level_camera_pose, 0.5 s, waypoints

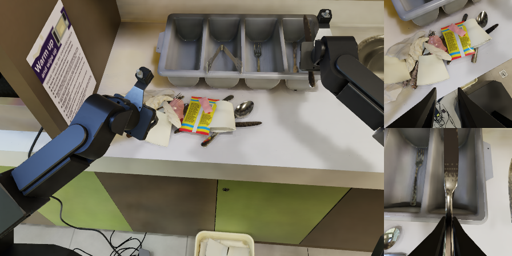R 293 603 620, 3 78 63, 100 0 -5, 10. L -123 588 431, 33 79 51, 84 -1 -54, 29. Camera 1650, -3 83 56, 100 4 0
R573651405503578563600500495010 L469647358533579551584499446029

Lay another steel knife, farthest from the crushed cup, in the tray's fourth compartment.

R575649408504576565600501492000 L469647358534579551584499446030
